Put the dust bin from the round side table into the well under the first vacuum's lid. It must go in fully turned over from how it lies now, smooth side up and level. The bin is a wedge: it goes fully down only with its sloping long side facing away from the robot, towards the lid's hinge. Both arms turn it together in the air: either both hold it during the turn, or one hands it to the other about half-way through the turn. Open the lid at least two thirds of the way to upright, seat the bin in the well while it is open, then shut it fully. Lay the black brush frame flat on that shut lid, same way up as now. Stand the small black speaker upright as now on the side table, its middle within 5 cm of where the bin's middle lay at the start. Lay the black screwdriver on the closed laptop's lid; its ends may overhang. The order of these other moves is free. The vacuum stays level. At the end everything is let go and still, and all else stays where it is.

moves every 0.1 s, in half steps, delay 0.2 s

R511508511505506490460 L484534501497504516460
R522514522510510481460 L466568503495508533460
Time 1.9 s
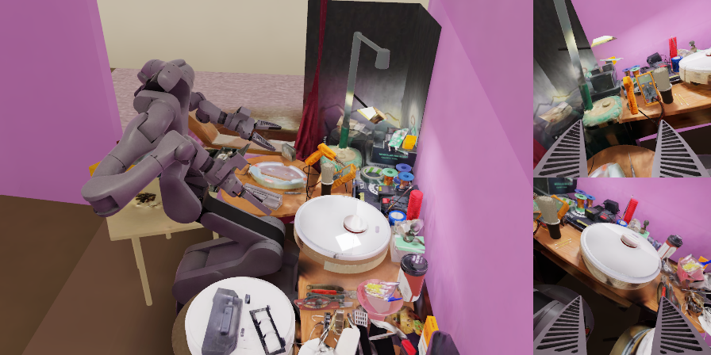C533 R501748578574567496524468408119e382713534 L513752710594534492481529406119e373695771

R523512530516512478460e438544548 L448604505494512549474
R522508526514510479480e438530548 L440622505493514559500e504518498
R516516527515510483488 L444626507493516561500e539546513
R514518525515510483500 L453624512493514561500
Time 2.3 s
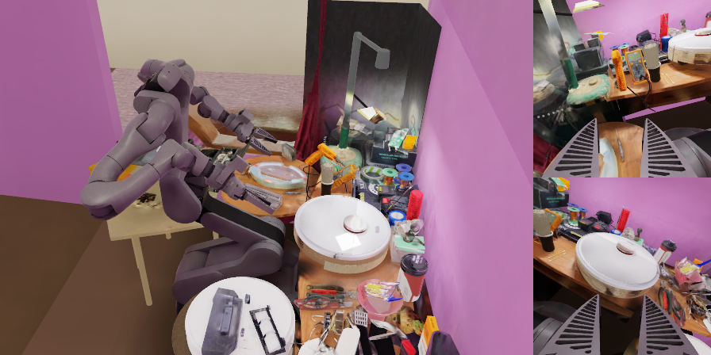C533 R506750581582557494514471405061e375719541 L506767710581557484468519407074e373693772

R520516524514510479500 L467624511493516561500
R520522526514512479500 L479622512495518559500
R525522528516514478500e488522525 L491604513497516551500e678466542
R533516527516514472500 L499584516498514542500e671440527
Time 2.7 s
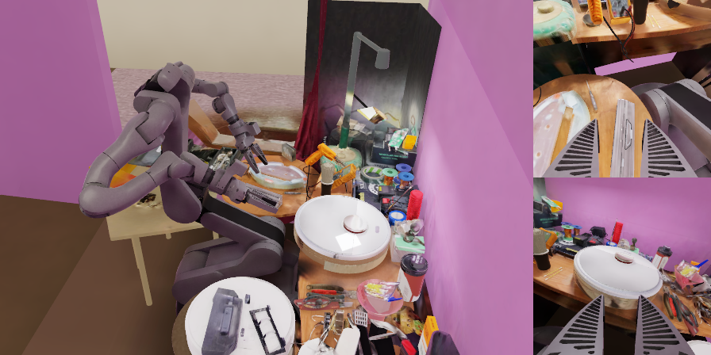C533 R509754586589546493504478403054e365723549 L495795710545585472455494411074e390700777

R541512526517516468500 L509544513500508522500
R543514528517518466500e497570581 L519506512
R549508526519518464500e496580609 L510496499
R547514528521520466500
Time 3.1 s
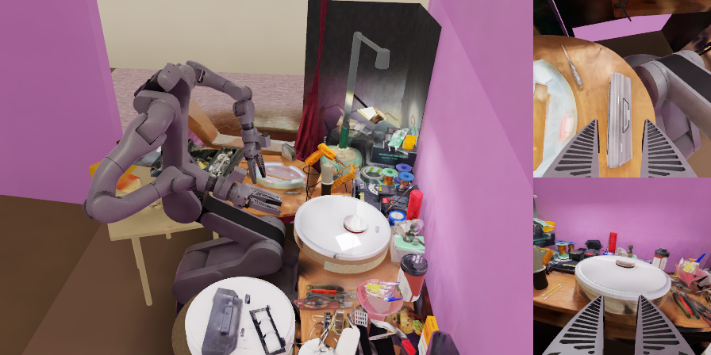C533 R514760593595530488491489401054e364729556 L493809712521592468452481414074e416695782

R529508513514512479500
R516496501505506491500e505518532 L502498496
R506492497e497504514
R502498498
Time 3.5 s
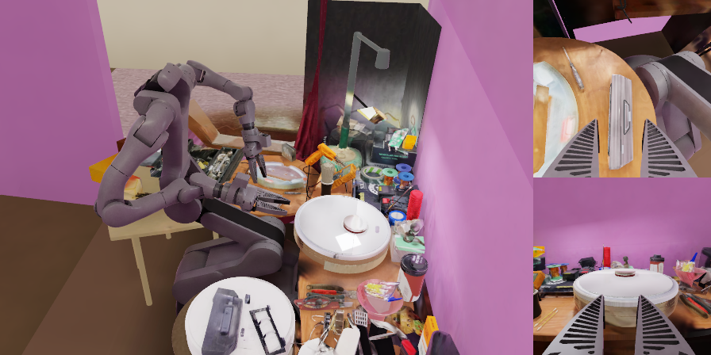C533 R521762598597515481481502402054e364740572 L494809712521592468452481414074e416694782

hold
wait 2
R516504495504494498500
R531510491508488497500
R537514491512486497500
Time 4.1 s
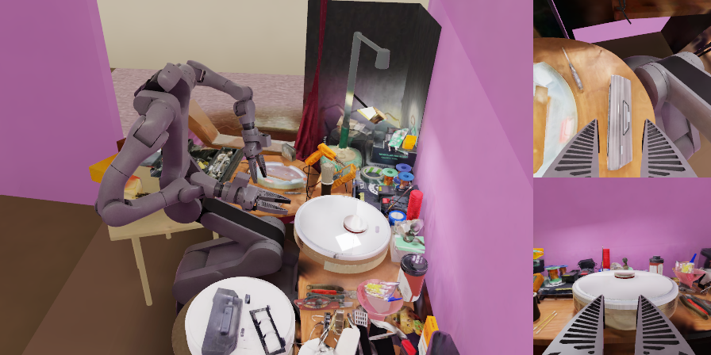C533 R522762598597514482481503402054e364741573 L494809711521592467452481415074e416694782

R539512490512486497500e513504491
R531510491508492497500e512510503
R522514494
R518510498
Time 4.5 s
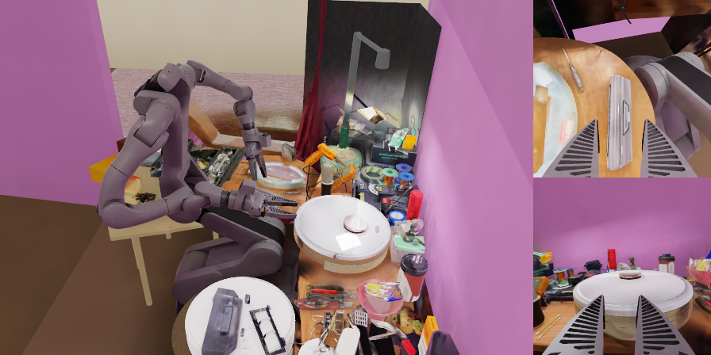C533 R529764596599513491490509401054e367741569 L494809711521592467452481414074e416694782

R518502500
R514492503486500503500
R510484505470500507500
R511478507459500508500
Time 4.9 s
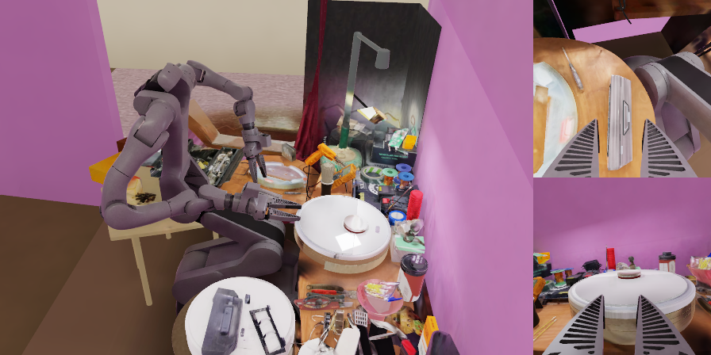C533 R532765594599513491490510401054e369743570 L494809711521592467452481414074e416694782

R513476507453502508500
R514476505450504506500
R516474503450504504500
R518474500450506502500e539528527
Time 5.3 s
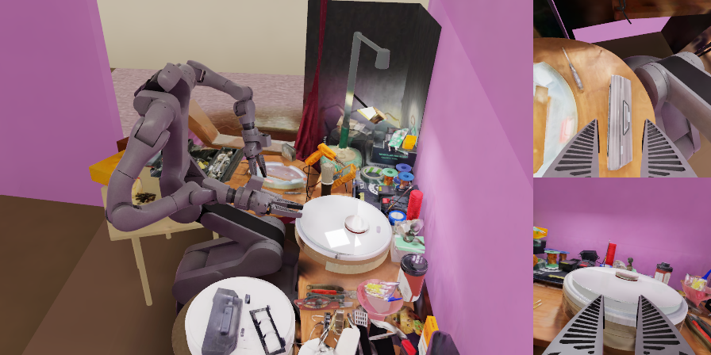C533 R533763594597516484488478403055e375745568 L494809711521592467452481414074e416694782

R520476500450508500500e538530539
R518486498452510500500
R520488496452508500500
R522482496453508496500
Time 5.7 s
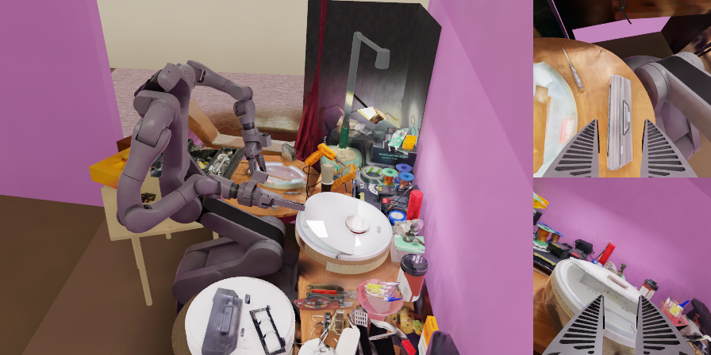C533 R536758593596510474484444419055e383750572 L494809711521592467452481414074e416694782

R520482496457508494500e532516519
R524464494472496503500e521500486
R523452492487484515500
R533430489493478513500
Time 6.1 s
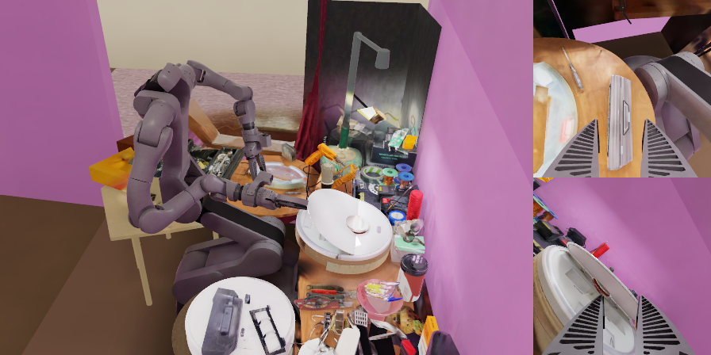C533 R539753591595498468478422441055e391752572 L494809711521592467452481414074e416694782

R539422486493478507500
R551418483492478501500
R559418487492478499500
R569426488494482497500
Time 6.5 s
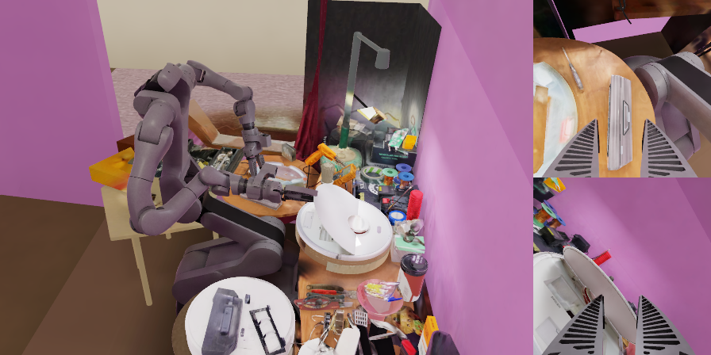C533 R547740588598503481492418443055e397747559 L494809711521592467452481414074e416694782

R577432487498484496500
R585446484500486498500
R587454484500486498500
R585464484500488498500
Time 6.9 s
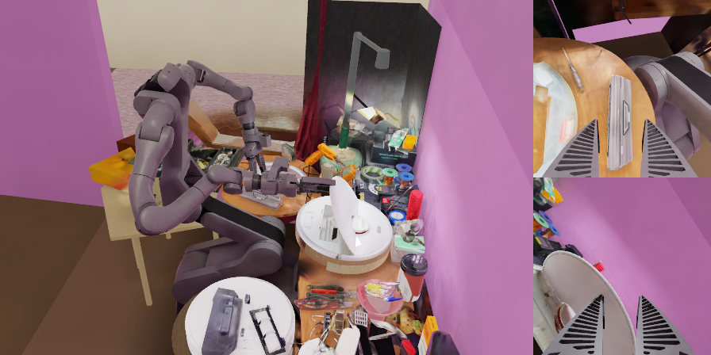C533 R561727585600502492498416445055e406741549 L494809711521592467452481414074e416694782

R581470485500490498500
R565480488
R550488494e542490496
R524496502e524492496
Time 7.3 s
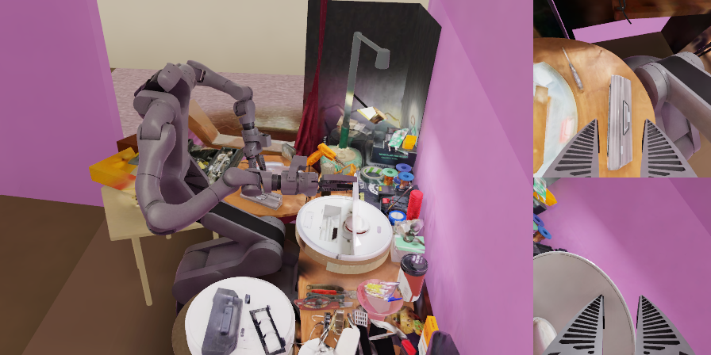C533 R577721581600502499501416446055e416738546 L494809711521592467452481414074e416694782

R510492501
R503498506
R501502506
R499504506
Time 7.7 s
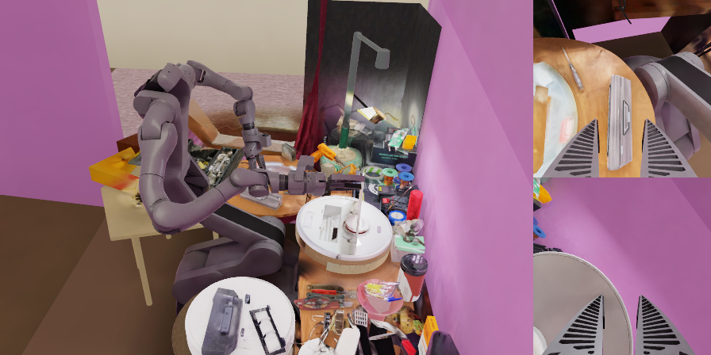C533 R582720580600501500501416446055e421737546 L494809711521592467452481414074e416694782

R499504506
R499504506
R500504504
hold
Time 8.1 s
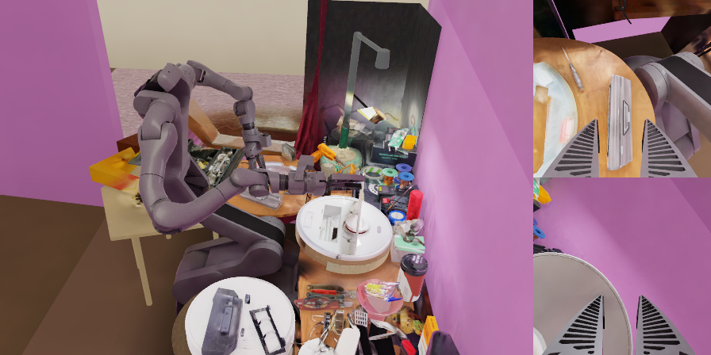C533 R582720580600501500501416445055e421736546 L494809711521592467452481414074e416694782

hold
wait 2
L504528496
L509556489
L523570486
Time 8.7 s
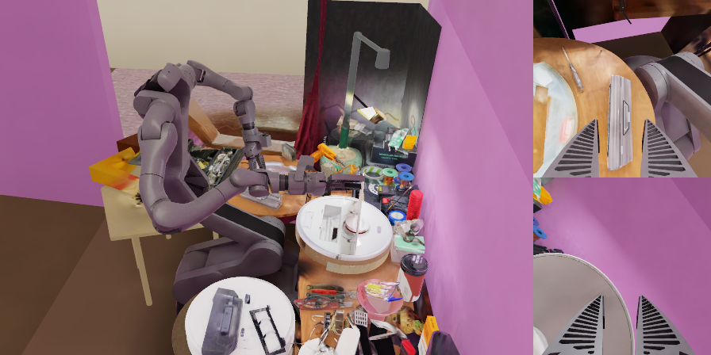C533 R582721580600502500501416445055e421737546 L493810711521592467452480414074e417695782

L534570481e541546488
L541552488501500494500e521560486
L545530484499498494500
L525522488
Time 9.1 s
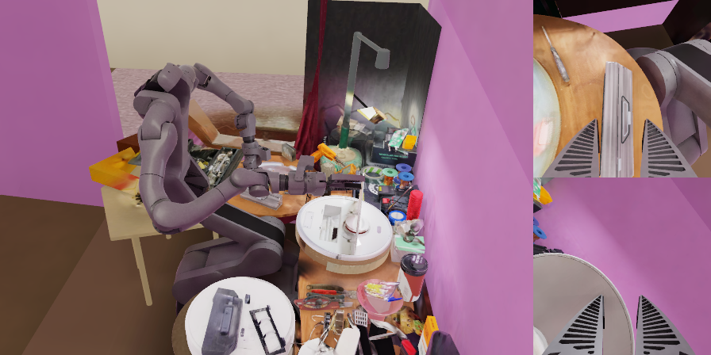C533 R582721580600501500501416445055e421737546 L494826707519593467452480415074e425700780

L518516494
L510512499
L506510499e493522495
L504506500502502498465e491520495
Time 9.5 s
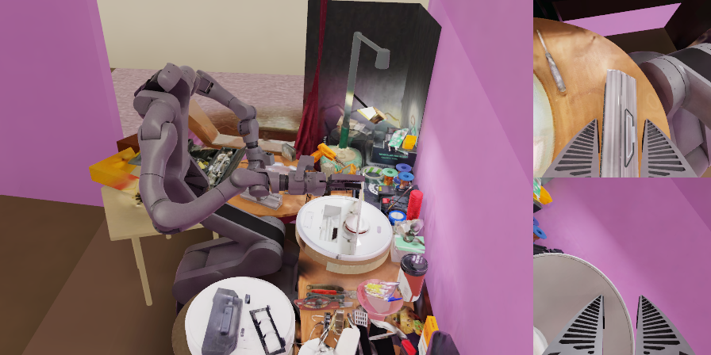C533 R582721580600501500501416445055e421737546 L498830705521592467452480414074e427707779

L498502498500502500465
L498500498500500500483
L496500500500500500489
L496500502500500500489
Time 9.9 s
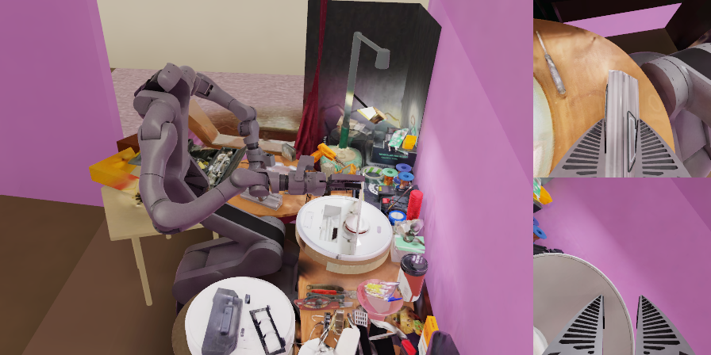C533 R582721580600501500501416445055e421737546 L499831705522592467452481414050e426709778

L496502500500502502489
hold
hold
hold
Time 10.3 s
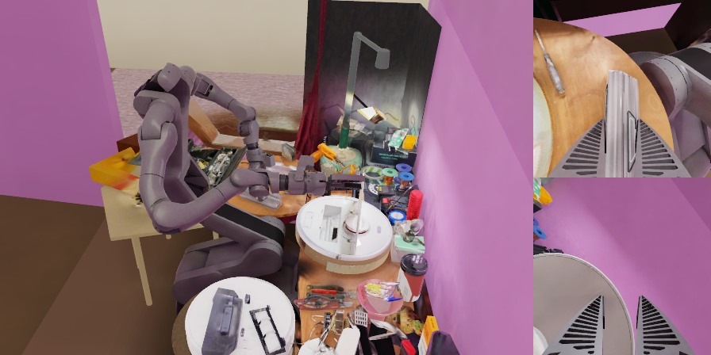C533 R582721580600501500501416445055e421736546 L498831704521592467452480415050e426709778

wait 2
R462502505500498500500 L500466500
R423504511498494498500 L500434500
R398526547491478493530 L497406486492498503490
R391552580487462489530 L490396481485498507490
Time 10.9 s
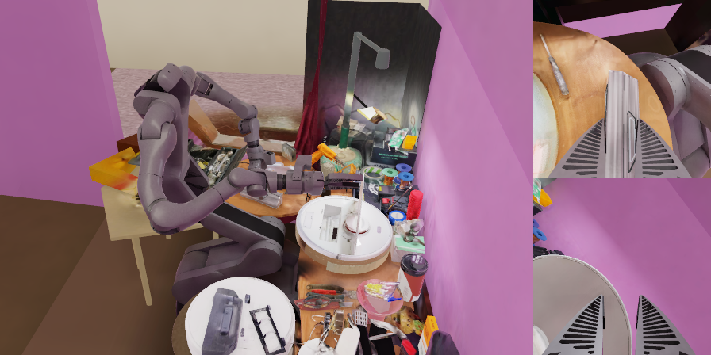C533 R578719581600500501500416445055e417735544 L500827705522592467452481414050e425707778

R393566600485452487518 L494388472477496514490
R397574606483450487500 L493384465470494519490
R401564605483448485500 L509380463463490517490
R401556603482448484500 L512380459459488518490e512452505
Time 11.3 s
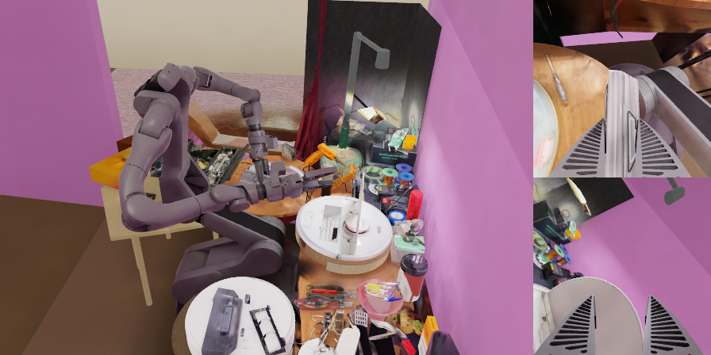C533 R558724596596490527504412453084e400726537 L500804701517588456456467416050e423700781

R398546598482446482500e499510506 L516380452454488520490e522450504
R398532594482446480500e509526513 L520386452452488522490
R395522588484446479500 L528394449448490521490
R393514586484446479500 L530398449445490519490
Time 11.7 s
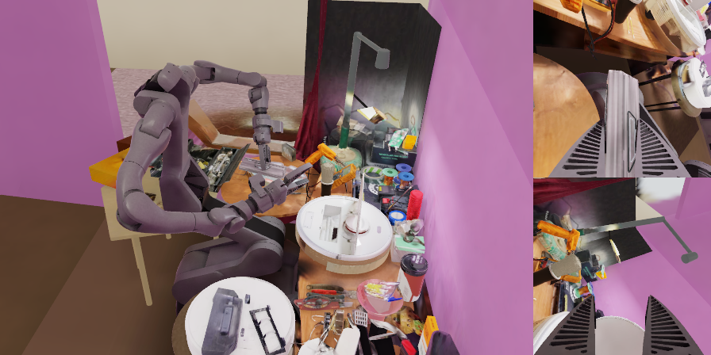C533 R537734618577485562508406467084e398722535 L502780692510573432469437428050e426693781

R391504580484446477500 L537402446445490517490
R388498576484446475500e549524512 L539408446445490515490
R403496565486452479500 L549408447445490511490
R419496556488460483500 L551404443441490511490
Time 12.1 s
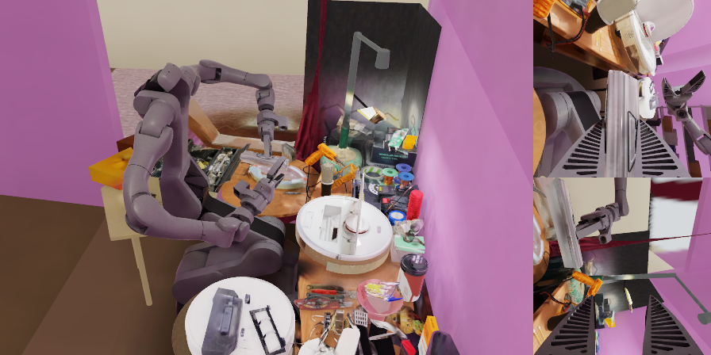C533 R514739635546485588505402480084e404726537 L504763681505544410486411456050e432693780

R459496530493478491500 L551402441441490511490
R491494509498494496500 L545400442441490513490
L536412449445492513490e528556475
L528426453451494512490e526546476
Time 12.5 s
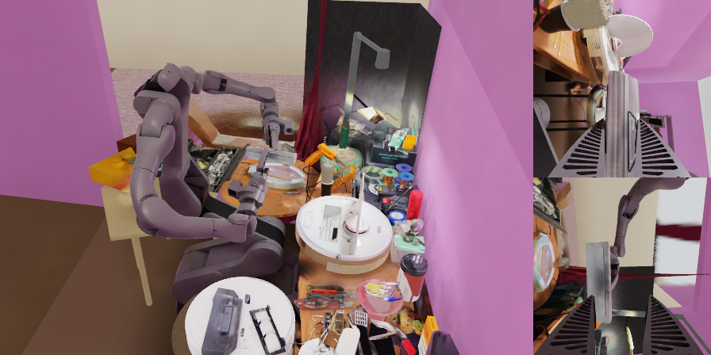C533 R501738644524487596500401487084e411729538 L512748670509507401498400492050e438705777

L528452477472494505490
L517474492490496499490
L510488499
L506492499
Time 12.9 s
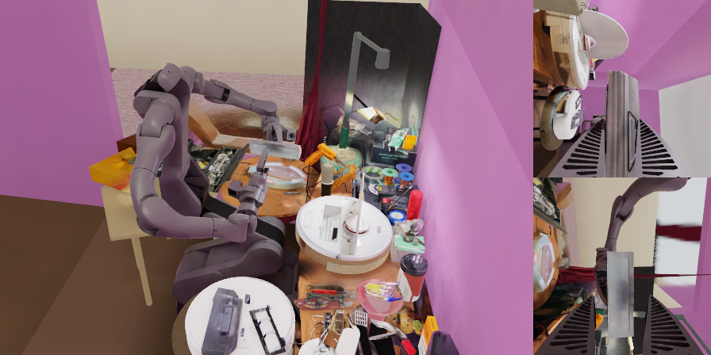C533 R501738644523487596500401487084e411729538 L515738663512483402506402518050e442714773

L504492500
L506492499
L504494500
hold
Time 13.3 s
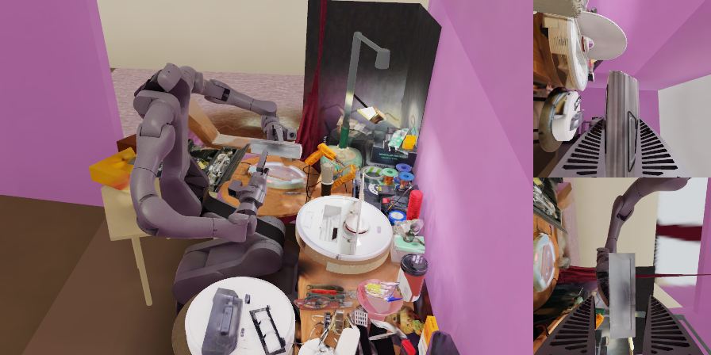C533 R501738645524488596500401487084e411729538 L516737663512482402505402518050e442714773

hold
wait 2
R504496526
R509490553
R510480571502500498500
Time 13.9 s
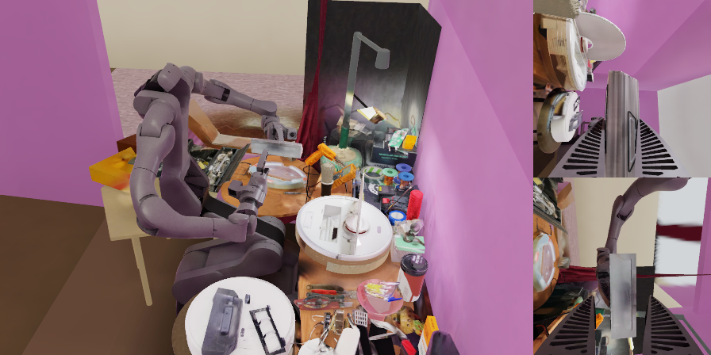C533 R501738645524488596500401488084e411730539 L516737663513482402505402519050e442714773

R513478575
R512480567
R513480557
R509486533504498500461
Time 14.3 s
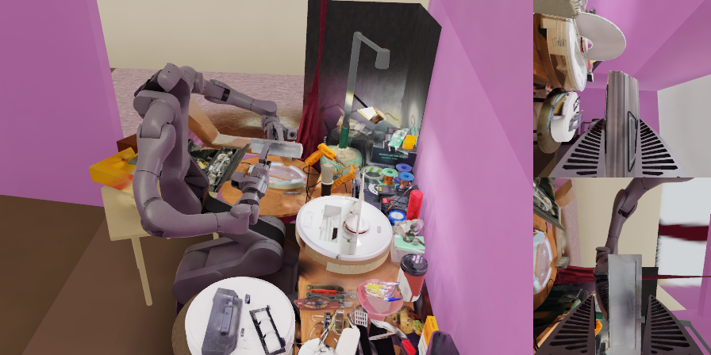C533 R503737658524489596499401489084e413734542 L516737663513482402505402519050e442714773

R503488512504498500461
R500496502502500500479
R496498502500500500488
R496498502500498500488
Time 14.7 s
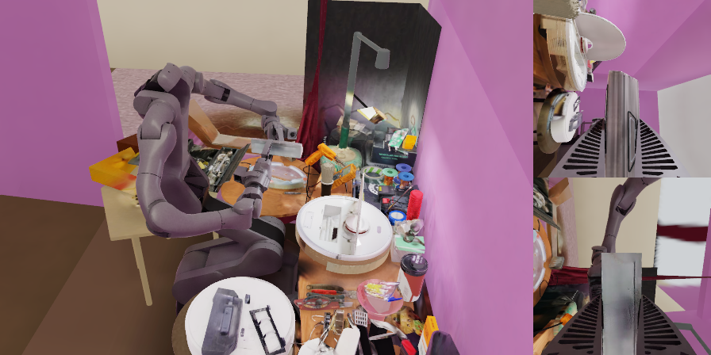C533 R505735663524487596499401487059e415737545 L516737663513482402505402519050e442714773

R496500502500498500488
hold
hold
hold
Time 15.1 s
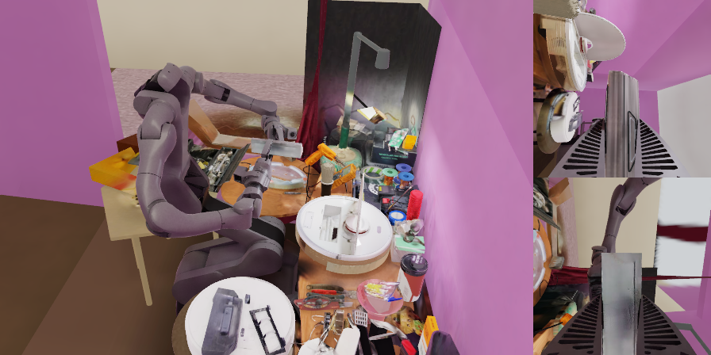C533 R505735663524487596498401487059e415737545 L516737663513482402505402519050e442714773

hold
L500502500500500500540
L500502500500500500540
L498502500500500500531
L498502500500500500509
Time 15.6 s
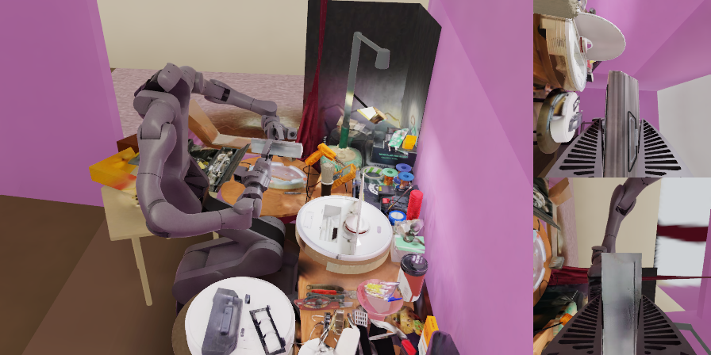C533 R505735663524487596499401487059e415737545 L516736663513482402505402519072e442714773

hold
hold
hold
hold
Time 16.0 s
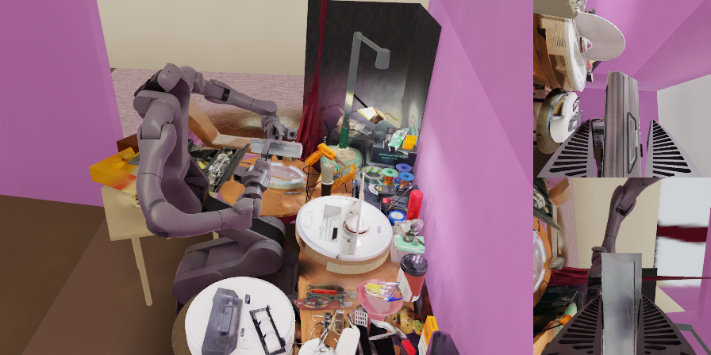C533 R504735664523487596499401487059e415737545 L516736663513482403505402519091e442713773

L497506530
L493512561
R516504480488514505490 L490536591516498501460
R531510463475526512490 L491552605528496497460e489416529
R539518446466536519490 L495574603550492494470e479382532
R535530443460538522490 L505588596567488488495
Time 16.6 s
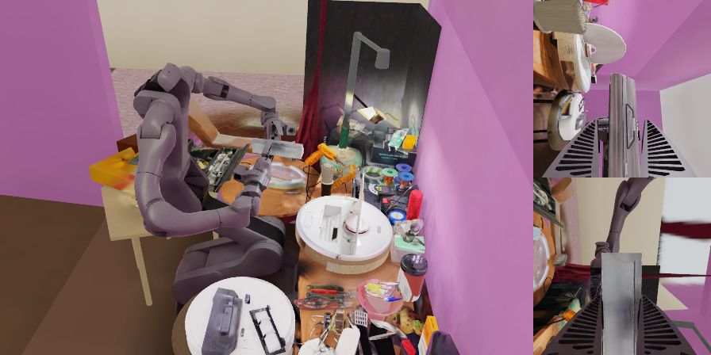C533 R507734661529493595500400493059e413733542 L515740676513487402502401514060e440707775

R529534447462536524490e450402454 L495592577566490492500
R520542456466534525490e454452484 L482606564564492498500
R522540454471536531490 L482622570570490498500e409512518
R530534449469540535490 L479628580576486497500e401530517
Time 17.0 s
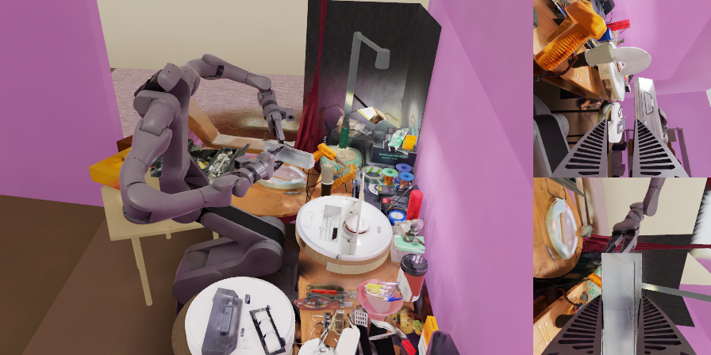C533 R517735650552521583512402517059e405714530 L519750693522522405491403475042e433687780

R532522453473536531490e535488493 L491626581578486491500e415524512
R530510459476532524490e565470486 L496626571577488489500
R533488469483524514490 L509626555573488487500
R534478473486516505490 L518624541569488488500
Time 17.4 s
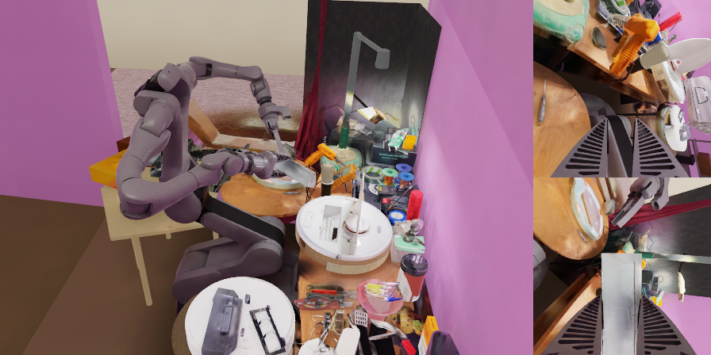C533 R522744640562549561540413529059e406710529 L520773709532565432490430429042e420688782

R534482471487516507490e567524508 L523622528563490488500
R541476466485520509490e583584533 L528610518557492487500e587494486
R553460469487526513490 L529576509541494490500e589492484
R555464467488530519490 L543530504529496487500
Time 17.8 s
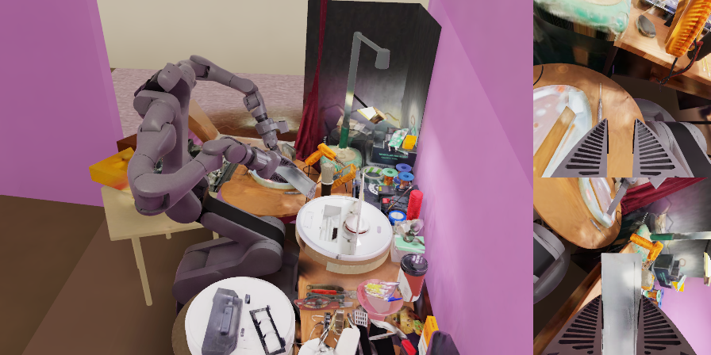C533 R526748633562564546555423532059e419707529 L522800717542586472494472404042e423688782

R561460464490530519490 L547516508523498488500
R563464462490530521490e639436530 L547514510523498488500e520576494
R558478457490532525490e626382513 L565516506527496484500e497638488
R567470440488536525490e616356512 L547538490527496488500
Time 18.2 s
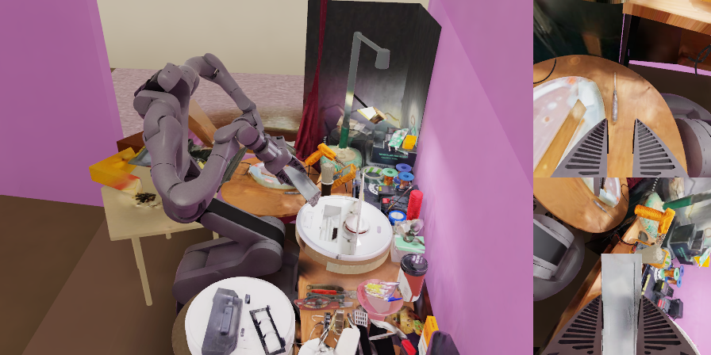C533 R533749626556578527573438528058e443716538 L522814720545589493496494400042e437690778

R582466424489542531490e609348526 L531522489515498493500
R587466420489546535490e600354543 L521498488
R593466421491544531490 L506498501
R584480428493540531490 L499502506
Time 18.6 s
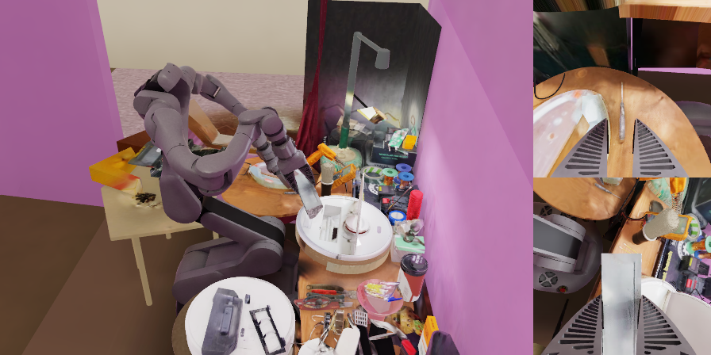C533 R540753615537592509592462512058e463696543 L529819719551586506498508400042e438711775

R568504434497532528490 L499504506
R567508438500526524490 L498504504
R555520443502522520490 L498502504
R549520447501518516490
